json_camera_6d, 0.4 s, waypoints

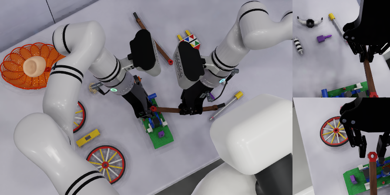R 90 30 1137, -36 53 76, -15 -84 52, 8. L 6 28 1108, 41 42 81, 15 84 -51, 21. Camera 1205, 0 -33 -94
{"right": {"position": [0.090, 0.030, 1.137], "rotation": [-0.920, -0.069, -0.386, -0.153, -0.843, 0.516], "gripper": 0.008}, "left": {"position": [0.006, 0.028, 1.108], "rotation": [0.900, -0.333, -0.280, 0.153, 0.845, -0.513], "gripper": 0.021}}

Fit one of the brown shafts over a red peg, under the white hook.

{"right": {"position": [0.087, 0.029, 1.124], "rotation": [-0.921, -0.070, -0.383, -0.151, -0.842, 0.517], "gripper": 0.000}, "left": {"position": [-0.012, 0.014, 1.085], "rotation": [0.879, -0.360, -0.314, 0.180, 0.858, -0.481], "gripper": 0.022}}
